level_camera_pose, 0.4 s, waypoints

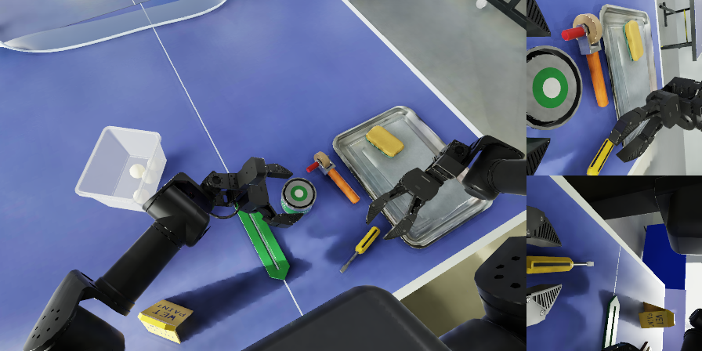R 288 715 196, -65 41 -64, -71 0 71, 47. L 98 714 285, 85 50 17, 19 1 -98, 108. Camera 756, 0 90 43, 100 0 0
R572679299435541436429500571047 L524678321585550517519501402108

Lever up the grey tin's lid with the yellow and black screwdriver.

R570684297436540435429500570007 L527683322585549516519500402074
